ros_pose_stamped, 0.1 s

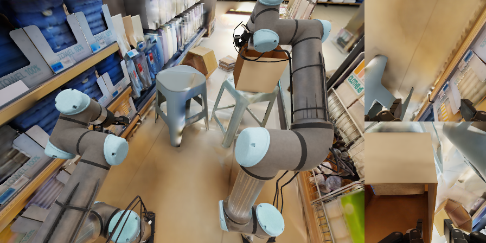R 683 -290 660, 61 -13 -78, 21 98 0, 35. L 377 365 438, 49 0 -87, -2 100 -1, 87. Camera -111 67 969, 68 -3 -73, -4 -100 -1
right_pose: {position: {x: 0.6834, y: -0.2900, z: 0.6599}, orientation: {x: 0.098, y: 0.938, z: -0.035, w: 0.330}}
right_gripper: {position: 0.0355}
left_pose: {position: {x: 0.3772, y: 0.3646, z: 0.4378}, orientation: {x: -0.009, y: 0.967, z: -0.003, w: 0.254}}
left_gripper: {position: 0.0871}

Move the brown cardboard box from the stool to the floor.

right_pose: {position: {x: 0.6912, y: -0.2922, z: 0.6500}, orientation: {x: 0.098, y: 0.938, z: -0.035, w: 0.330}}
right_gripper: {position: 0.0351}
